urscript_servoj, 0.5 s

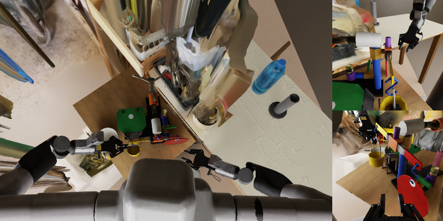R joints -8 82 -59 -119 31 -33 8, 203 -88 70, 33 91 -26, 94 -34 0, 24. L joints -39 95 86 -117 -47 -21 -41, 230 171 94, 11 -87 -48, -99 -15 5, 4. Camera 46 10 1223, 30 -1 -95, 3 -100 1
servoj([-0.1461, 1.4367, -1.0213, -2.0799, 0.5434, -0.5756, 0.1420]) # right
rq_move(168) # right
servoj([-0.6826, 1.6511, 1.5068, -2.0411, -0.8219, -0.3606, -0.7076]) # left
rq_move(241) # left

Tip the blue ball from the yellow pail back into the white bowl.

rq_move(167) # right
servoj([-0.6761, 1.6192, 1.5150, -2.0069, -0.8085, -0.3722, -0.6980]) # left
rq_move(255) # left
